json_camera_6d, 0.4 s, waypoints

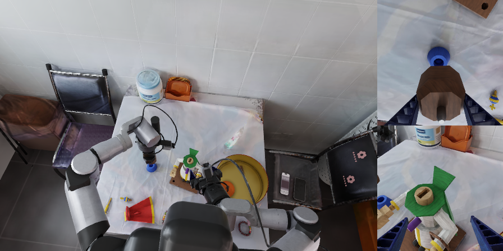R 52 199 1099, -35 -51 79, 93 -30 21, 83. L -193 158 1177, -2 49 87, 12 87 -49, 54. Camera 1264, 2 -49 -87
{"right": {"position": [0.052, 0.199, 1.099], "rotation": [-0.132, -0.803, -0.581, 0.929, -0.305, 0.210], "gripper": 0.083}, "left": {"position": [-0.193, 0.158, 1.177], "rotation": [0.993, -0.094, 0.076, 0.119, 0.865, -0.487], "gripper": 0.054}}

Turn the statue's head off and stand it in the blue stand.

{"right": {"position": [0.027, 0.205, 1.099], "rotation": [-0.132, -0.767, -0.628, 0.919, -0.333, 0.214], "gripper": 0.084}, "left": {"position": [-0.203, 0.166, 1.197], "rotation": [0.989, -0.119, 0.092, 0.149, 0.861, -0.485], "gripper": 0.013}}
